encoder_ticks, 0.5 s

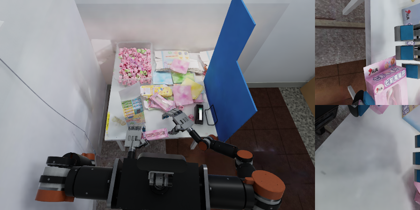R joints 141 -79 -9 57 -87 -37 -10, 458 -62 63, -11 33 -94, -99 -12 8, 98, tips -100 -48 145, -137 -165 143, -106 -179 141, -81 -200 138. L joints -96 -92 -10 76 -93 78 -112, 358 117 68, 11 -22 -97, 86 50 -1, 55, tips -100 57 140, -114 138 143, -77 138 136, -47 148 130. Camera -85 13 1311, 50 2 -86, 6 -100 2
3655,1145,1948,2700,1054,1622,1934,98,-100,-48,145,-137,-165,143,-106,-179,141,-81,-200,138,951,1002,1930,2910,989,2935,772,55,-100,57,140,-114,138,143,-77,138,136,-47,148,130

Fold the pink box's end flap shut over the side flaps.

3656,1147,1954,2709,1061,1628,1922,100,-100,-48,145,-136,-164,143,-106,-178,142,-81,-199,138,951,1002,1930,2910,989,2935,772,54,-101,57,140,-114,139,143,-77,138,136,-47,148,130
